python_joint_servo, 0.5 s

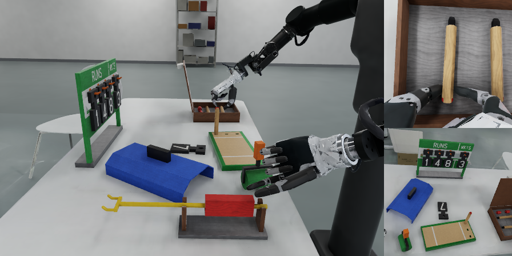R joints 46 -48 -5 54 -70 -11 24, 421 -348 21, 0 42 -91, 99 15 7, 12, tips -1 110 196, -2 156 203, -11 117 143, -31 122 144, -48 130 145. L joints -34 70 -1 -97 -148 5 25, 355 354 83, 80 32 -52, 9 -90 -42, 66, tips 26 86 198, 27 177 208, 31 119 145, 49 121 142, 66 128 140. Camera 427 808 370, 10 -93 -36, -99 -11 1
right.servo_j([0.802, -0.841, -0.093, 0.945, -1.215, -0.188, 0.414])
right.gripper.move(0.012)
right.move_thumb(-0.001, 0.110, 0.196)
right.move_index(-0.002, 0.156, 0.203)
right.move_middle(-0.011, 0.117, 0.143)
right.move_ring(-0.031, 0.122, 0.144)
right.move_little(-0.048, 0.130, 0.145)
left.servo_j([-0.588, 1.215, -0.024, -1.701, -2.582, 0.084, 0.441])
left.gripper.move(0.066)
left.move_thumb(0.026, 0.086, 0.198)
left.move_index(0.027, 0.177, 0.208)
left.move_middle(0.031, 0.119, 0.145)
left.move_ring(0.049, 0.121, 0.142)
left.move_little(0.066, 0.128, 0.140)

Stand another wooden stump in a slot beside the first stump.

right.servo_j([0.898, -1.001, -0.091, 1.157, -1.233, -0.120, 0.332])
right.gripper.move(0.002)
right.move_thumb(-0.001, 0.109, 0.196)
left.gripper.move(0.072)
left.move_thumb(0.026, 0.087, 0.198)
